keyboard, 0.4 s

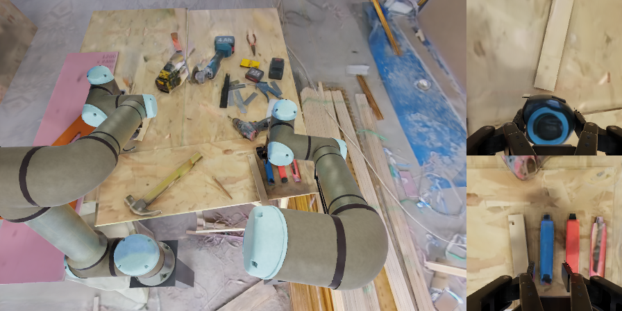R 157 937 508, 0 100 -1, 99 0 13, 40. L -440 927 642, 0 100 -2, 100 1 2, 67. Camera 1036, 0 87 49, 100 0 0

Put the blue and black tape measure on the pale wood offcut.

L> d2 f24 w50 e9 x40
